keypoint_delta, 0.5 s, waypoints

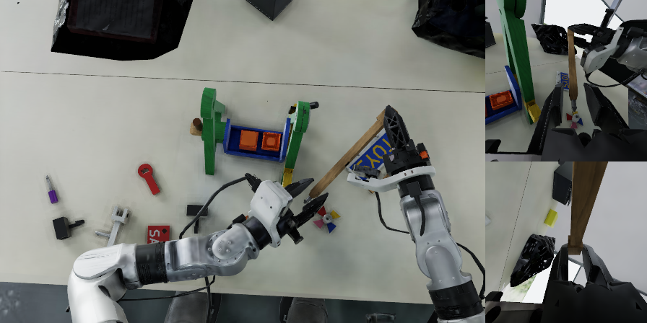R 231 669 238, -19 10 98, -45 -89 0, 18. L 116 712 128, 80 15 58, 59 -31 -74, 29. Camera 834, 0 97 24, 100 0 0

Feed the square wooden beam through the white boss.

R499500500493485500509516500 L512502512498502502503499496
